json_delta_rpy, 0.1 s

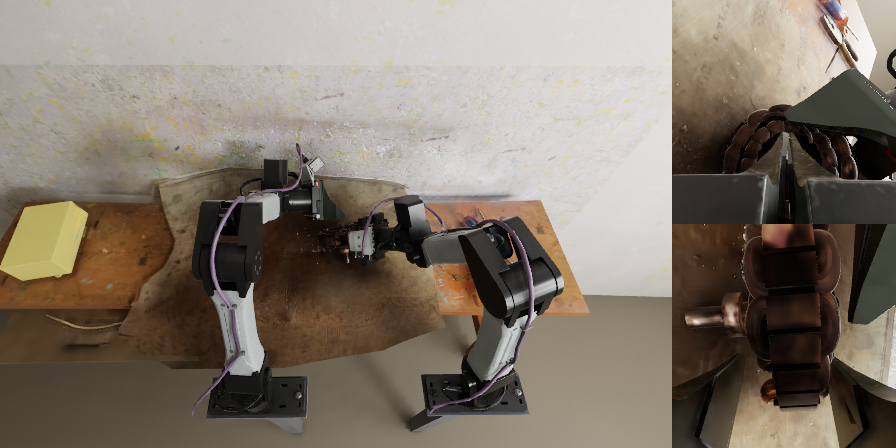R 378 0 50, 33 82 -46, 75 7 65, 66. L 421 48 93, 25 -91 -33, -56 -42 71, 0. Camera -122 47 834, 57 1 -82, -1 -100 -2

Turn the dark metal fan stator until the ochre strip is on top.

{"right": {"position": {"x": 0.8, "y": -1.0, "z": -1.7}, "rotation": {"roll": 0.1, "pitch": 0.2, "yaw": -0.2}, "grip": 0.76}, "left": {"position": {"x": -0.3, "y": -0.6, "z": 0.2}}}
